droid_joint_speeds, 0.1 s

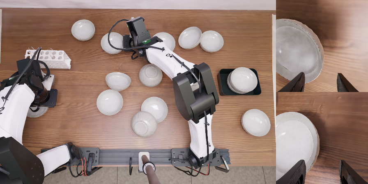R joints 28 128 96 -17 -2 23, 507 37 81, 55 35 -76, 21 -94 -29, 39. L joints 20 82 51 -54 -16 20, 216 374 89, -1 29 -96, 1 -96 -29, 39. Camera 59 -4 785, 28 -1 -96, 1 -100 1

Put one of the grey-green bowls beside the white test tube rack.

[0.00, 0.00, -0.01, 0.00, 0.00, 0.00, 0.61, 0.00, 0.00, 0.00, 0.00, 0.00, 0.00, 0.60]
